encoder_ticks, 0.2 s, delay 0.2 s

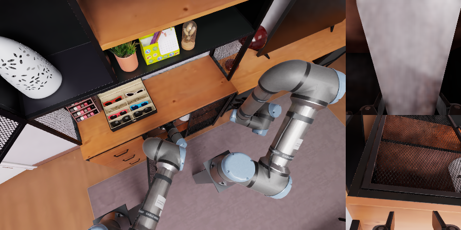R joints -138 -146 -129 30 127 128, 353 -656 -418, 67 15 -73, -21 98 1, 52. L joints -136 -197 -58 48 136 160, 548 -180 -605, 95 6 -31, -6 100 0, 70. Camera 53 -28 644, 35 -17 -92, -44 -90 0
474,385,585,2388,3492,3505,52,504,-190,1394,2593,3598,3870,70

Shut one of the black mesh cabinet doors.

468,398,588,2370,3494,3498,52,504,-192,1397,2592,3598,3870,30
